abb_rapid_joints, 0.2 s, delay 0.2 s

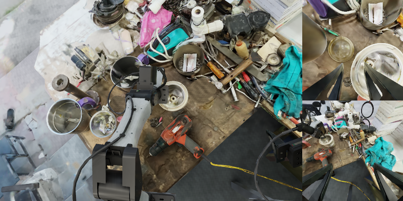R joints 0 46 50 -46 -17 -14, 252 -182 307, 72 29 -63, 37 -93 -1, 97. L joints -4 109 68 -27 3 0, 420 191 108, 37 -9 -92, -10 -99 6, 48. Camera 167 72 915, 26 18 -95, 3 -98 -17
T_ROB_R: MoveAbsJ [-0.1,45.7,50.0,-45.6,-17.1,-14.2], vmax, fine, tool0;
T_ROB_R: g_MoveTo 97.2;
T_ROB_L: MoveAbsJ [-3.7,108.6,68.0,-27.1,3.4,0.4], vmax, fine, tool0;
T_ROB_L: g_MoveTo 47.8;

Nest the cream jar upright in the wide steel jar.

T_ROB_R: g_MoveTo 98.2;
T_ROB_L: MoveAbsJ [-3.9,111.0,68.2,-26.8,3.2,-0.1], vmax, fine, tool0;
T_ROB_L: g_MoveTo 43.8;
